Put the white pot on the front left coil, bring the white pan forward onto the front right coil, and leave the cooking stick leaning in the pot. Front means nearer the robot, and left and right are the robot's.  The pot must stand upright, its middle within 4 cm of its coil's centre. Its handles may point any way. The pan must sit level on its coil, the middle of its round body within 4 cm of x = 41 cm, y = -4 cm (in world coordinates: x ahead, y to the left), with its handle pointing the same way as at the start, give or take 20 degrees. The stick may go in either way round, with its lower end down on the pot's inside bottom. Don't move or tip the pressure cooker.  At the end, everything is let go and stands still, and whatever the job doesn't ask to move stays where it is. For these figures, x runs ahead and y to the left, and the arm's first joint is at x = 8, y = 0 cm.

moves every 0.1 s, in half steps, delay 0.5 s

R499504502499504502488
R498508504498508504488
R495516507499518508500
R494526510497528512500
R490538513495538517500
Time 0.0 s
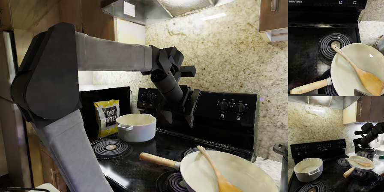C508 R528544385550568554574499433074

R490546513494546521500
R490552509493554523500
R490552504493556523500
R488552502492558525500
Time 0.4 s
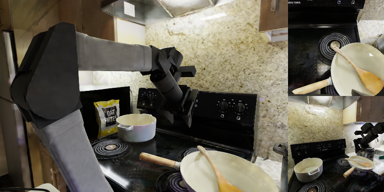C508 R527544386552568552571500429062

R488552502490558524500
R486552503490558524500
R482554501490558524500
R481554499490558524500
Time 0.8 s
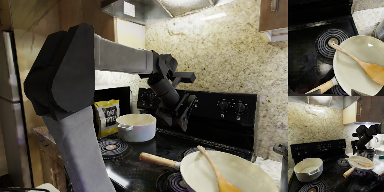C508 R526550390555573540555505416062

R481554499490558524500
R481554499490558524500
R478554500488558523500
R477552499488556523500
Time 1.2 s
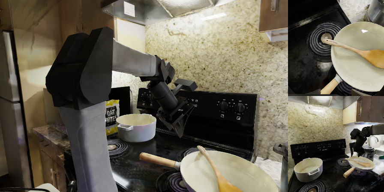C508 R525555393555579527534508406062

R477552499488556523500
R481540492491542518500
R481536492489538515500
R481532492490534513500
